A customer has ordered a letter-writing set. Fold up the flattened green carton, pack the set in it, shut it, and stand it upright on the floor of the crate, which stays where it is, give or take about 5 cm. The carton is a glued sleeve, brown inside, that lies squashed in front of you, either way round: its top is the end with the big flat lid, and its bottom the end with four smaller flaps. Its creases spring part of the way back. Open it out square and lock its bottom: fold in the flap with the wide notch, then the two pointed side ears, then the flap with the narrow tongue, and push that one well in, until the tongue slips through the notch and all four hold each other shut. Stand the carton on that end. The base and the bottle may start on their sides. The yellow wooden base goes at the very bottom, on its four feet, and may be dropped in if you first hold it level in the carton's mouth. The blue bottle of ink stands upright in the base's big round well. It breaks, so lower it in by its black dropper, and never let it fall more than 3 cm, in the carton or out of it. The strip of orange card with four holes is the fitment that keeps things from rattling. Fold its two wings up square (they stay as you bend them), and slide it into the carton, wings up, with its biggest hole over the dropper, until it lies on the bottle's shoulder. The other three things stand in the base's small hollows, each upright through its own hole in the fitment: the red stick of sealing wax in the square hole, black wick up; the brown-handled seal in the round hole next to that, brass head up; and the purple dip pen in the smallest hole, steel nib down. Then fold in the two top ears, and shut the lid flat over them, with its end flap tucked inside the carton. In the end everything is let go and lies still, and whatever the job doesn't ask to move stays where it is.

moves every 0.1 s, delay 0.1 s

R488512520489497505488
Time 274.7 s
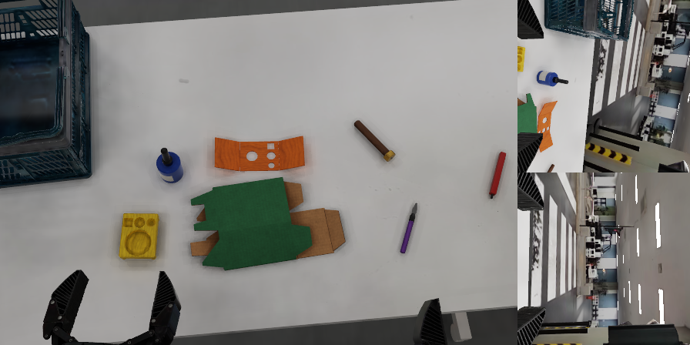C567 R561653288482488598598501518102e589619161 L461679296508526596599483496102e443633155

R477525539479493511488
R469527547478492513481e536524534
R469533548479493512486e533535545
R469536547480494510485
R472539548480495510490
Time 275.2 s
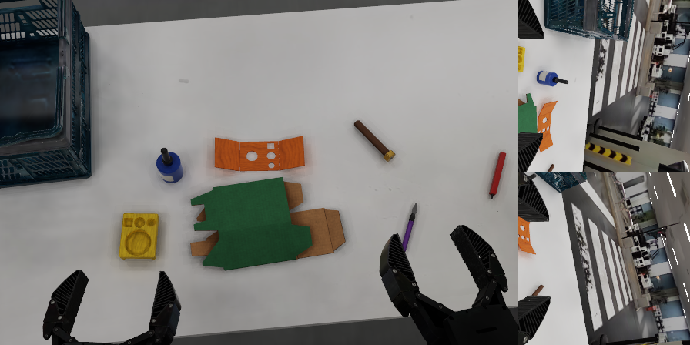C567 R551671308472521594594527521082e599629174 L461679296508526596599483496102e443633155

R473539549482496510487
R476540550482497508491
R477542549482498507487e488534568
R477542550483499507491e486527571
R475545549483499506494
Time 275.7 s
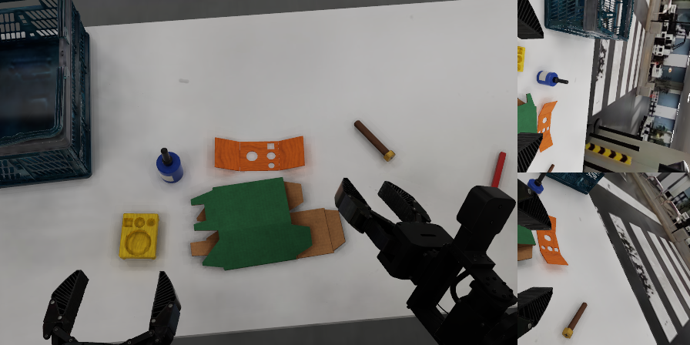C567 R538694331461547579586550512065e595648203 L461679296508526596599483496102e443633155

R474545548484499506500
R476538543491500504500
R479531537497500501500
R486519519e495499527
R495505506e504498512
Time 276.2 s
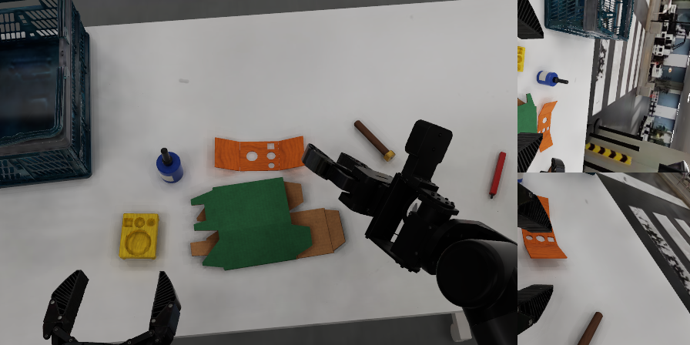C567 R528713350457558569582557503061e584655230 L461679296508526596599483496102e443633155

hold
hold
hold
R494509506500500500477
R489516513500500500477
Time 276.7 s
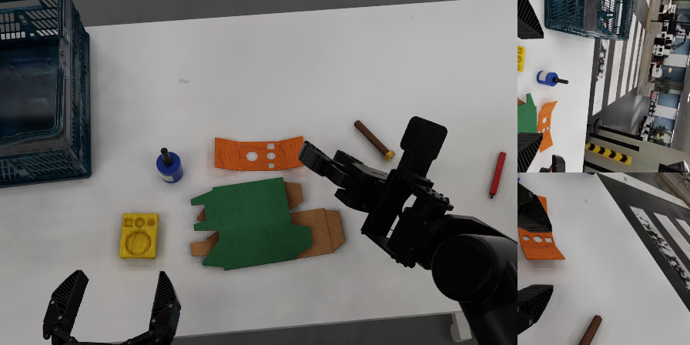C567 R527715352457558569582557503058e585654234 L461679296508526596599483496102e443633155

R486516514500500500471
R488513513500500500482e495496521
R491510510500500501489e501495519
R495508509
R494504504
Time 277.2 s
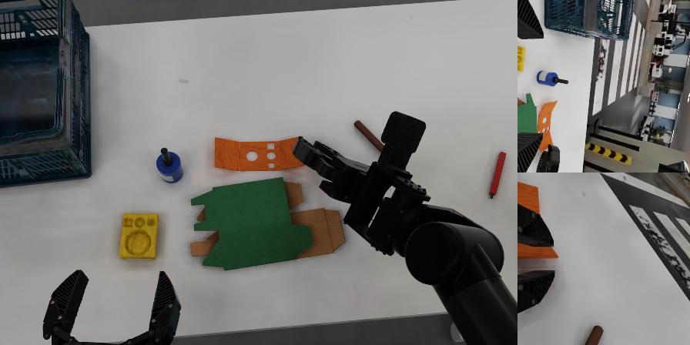C567 R522721358457558569582558503028e582653241 L461679296508526596599483496102e443633155

R492500502
R490500500
R489499500e502498507
R492499500e504498506
R497500500
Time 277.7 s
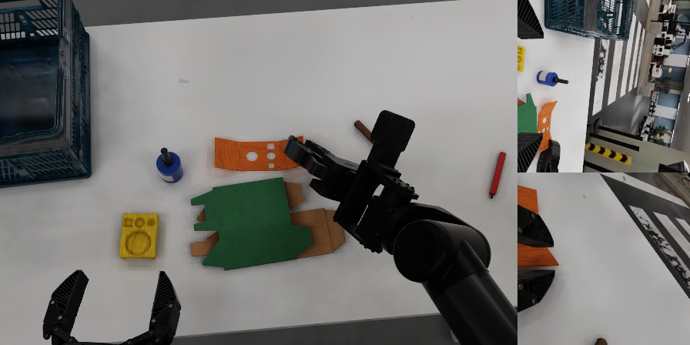C567 R518722359457557569581558503026e581653244 L461679296508526596599483496102e443633155

hold
hold
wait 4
R503502500500500500474
R506504500500500500474
R505503500500500500483
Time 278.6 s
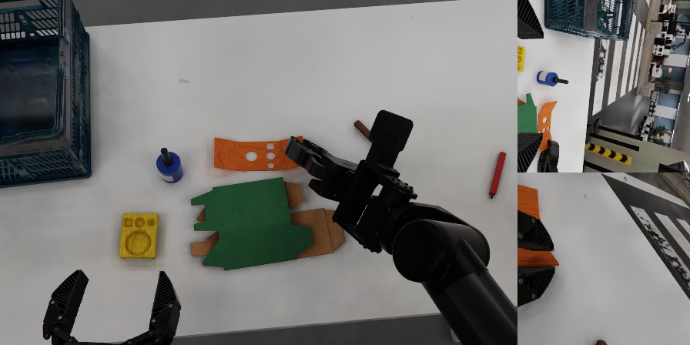C567 R518722359456557570581558504012e582652245 L461679296508526596599483496102e443633155

R505506498499500498494
R504504497498500498495e508497504
R502501497498500498495e509497504
R499499497
R497498496
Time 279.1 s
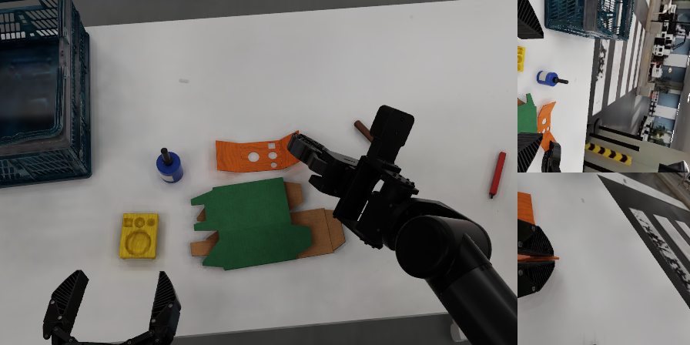C567 R517720360456557569581558504003e584651246 L461679296508526596599483496102e443633155

R497498497500500495500
R495497497500500491500
R492496497500499486500e499497509
R490496497501499482499e496496513
R488497497502498481499
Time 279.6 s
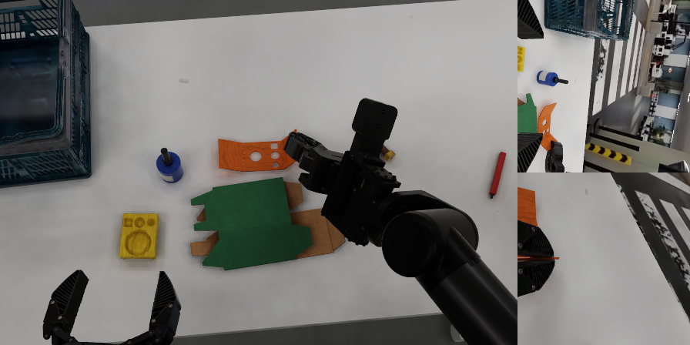C567 R517718360468564570590543502002e583651248 L461679296508526596599483496102e443633155

R487497497501499481499
R488498497500499483499
R488499497501498484499
R492499498501499489499
R490500498500499489499e489494515
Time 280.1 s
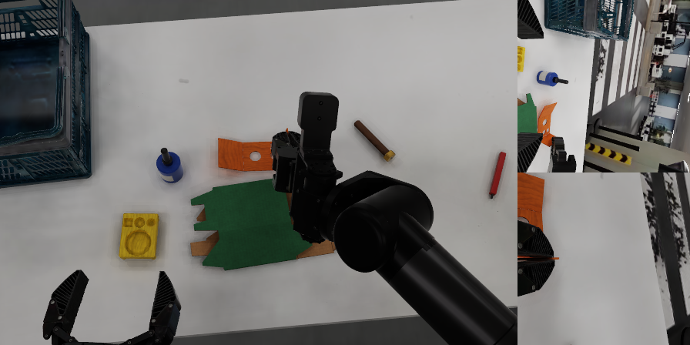C567 R513717359489570571599512504002e576649254 L461679296508526596599483496102e443633155

R492500499500500485499e485491519
R492500499501499488499
R493500498500498495499
R499501499
hold
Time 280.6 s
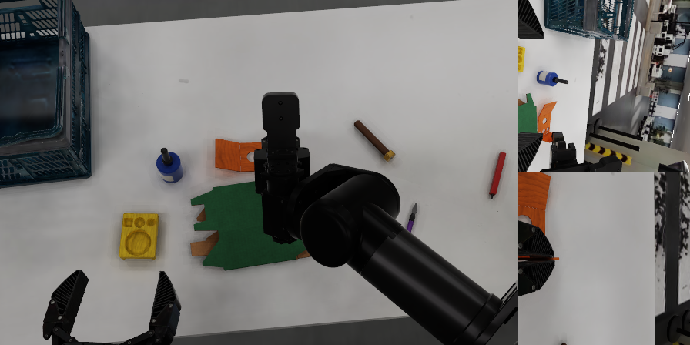C567 R511717359500571571600496504002e571647260 L461679296508526596599483496102e443633155

hold
R498500499
hold
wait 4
R500500500500500500515
R500500500500501500515
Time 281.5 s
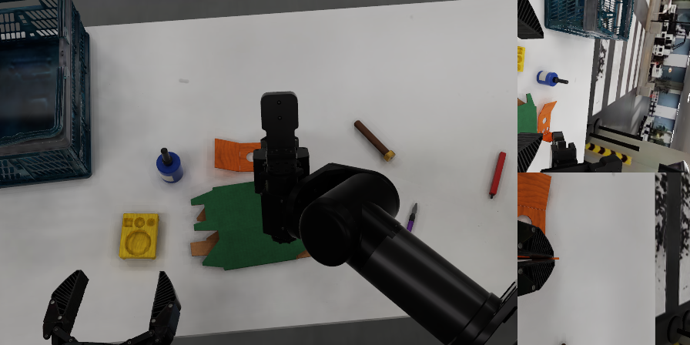C567 R510717359500571571600495505003e571647260 L461679296508526596599483496102e443633155

R500500500500501500512
R500500500500500501505
hold
R502500501
hold
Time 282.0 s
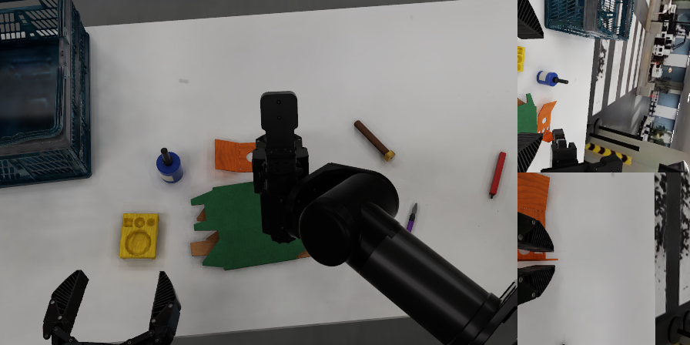C567 R510717359500571571600496504015e571647260 L461679296508526596599483496102e443633155

hold
R501494492
R501486485
R504482482496490497511
R508482483492481495511
R518482489491473494521
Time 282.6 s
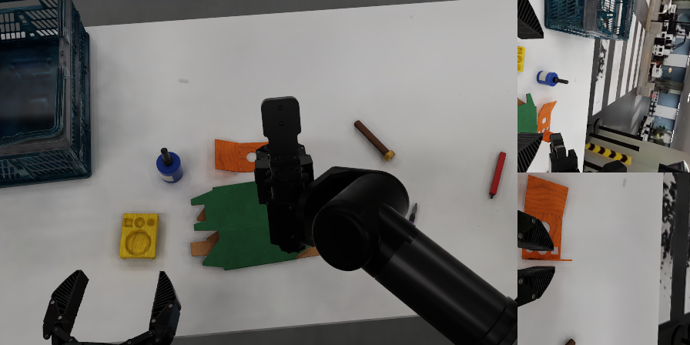C567 R511713352495575566599494514021e578646259 L461679296508526596599483496102e443633155

R518485488490467494516e546467530
R523490486491464494522
R522494483492462496515
R524498481494462498520
R524500480496463499514
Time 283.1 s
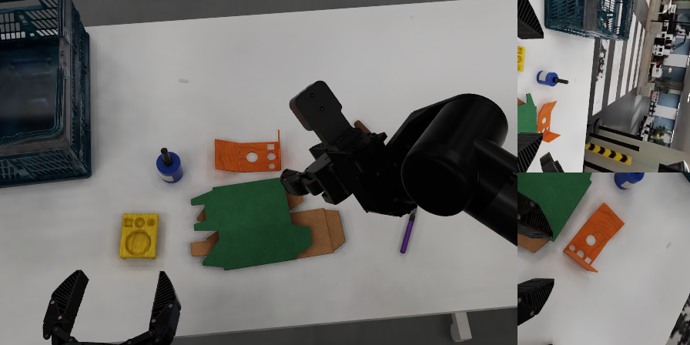C567 R520709343466586539571496571049e601630270 L461679296508526596599483496102e443633155

R523504477497462501520
R523506476498462504514
R524511475499463506518
R524513475500464508512
R517521476501472508508
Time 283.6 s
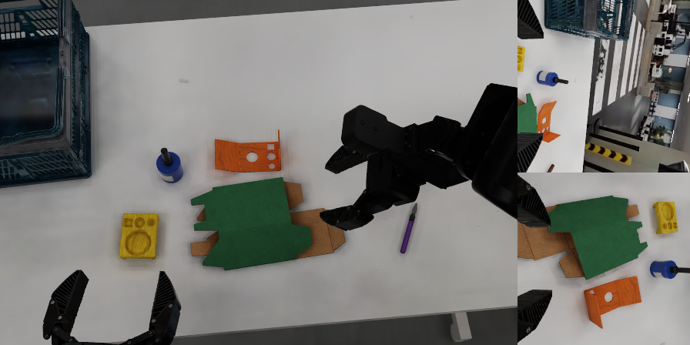C567 R529710330442581503507502600075e614617271 L461679296508526596599483496102e443633155

R512527478501480507500e490519494
R504520483499489503500
R502508495
R499498502
hold
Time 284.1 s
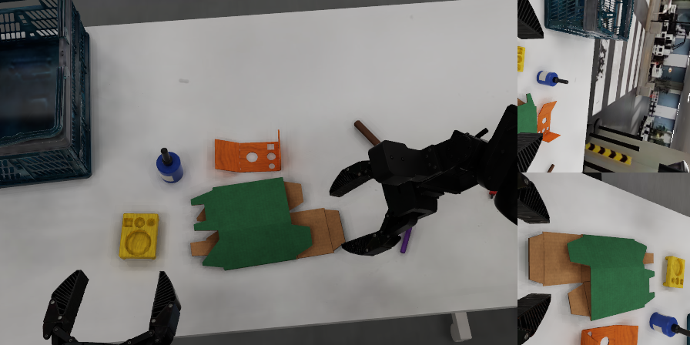C567 R533717323437577488482501598080e612621270 L461679296508526596599483496102e443633155

hold
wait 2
R492509499500500500511
R486518498500500500511
R484520494500499501512
R489520493499500500507
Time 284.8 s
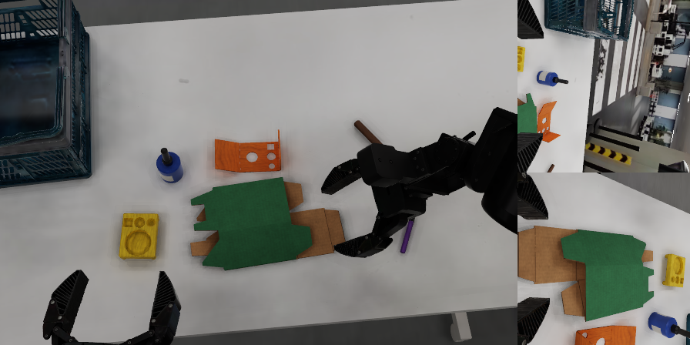C567 R529721323437576489482499598089e609623271 L461679296508526596599483496102e443633155

R492516495
R492513496
R496509497
R499505497
R501503498
